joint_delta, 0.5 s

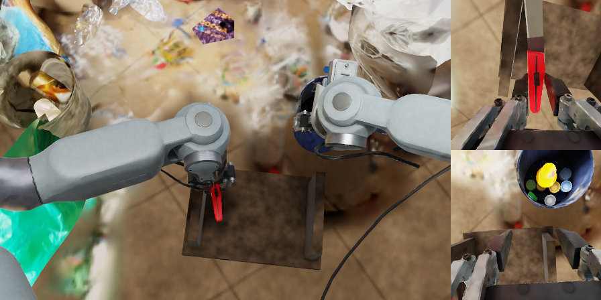R joints 19 55 -78 99 147 -11 61, 485 -96 263, 25 1 -97, -5 -100 -3, 57. L joints 9 -49 54 -103 -150 15 -76, 351 100 206, -6 -7 -100, 21 -98 5, 21. Camera 108 58 1192, 32 3 -95, 9 -100 0

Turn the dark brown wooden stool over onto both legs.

R405660544548478671608501 L484705467516475663583479
